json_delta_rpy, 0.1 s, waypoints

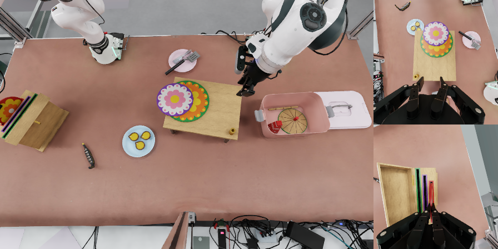R 495 -850 288, -3 -3 -100, -39 -92 3, 6. L 475 236 382, -5 -24 -97, -98 18 0, 51. Camera 869 35 1046, -34 -2 -94, 0 100 -2

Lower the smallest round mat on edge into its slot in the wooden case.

{"right": {"position": {"x": 1.8, "y": 2.3, "z": -20.0}, "rotation": {"roll": -0.2, "pitch": -0.7, "yaw": 0.3}, "grip": 0.00}, "left": {"position": {"x": -1.0, "y": -0.2, "z": -0.2}, "rotation": {"roll": 0.4, "pitch": 0.0, "yaw": 0.1}, "grip": 0.56}}
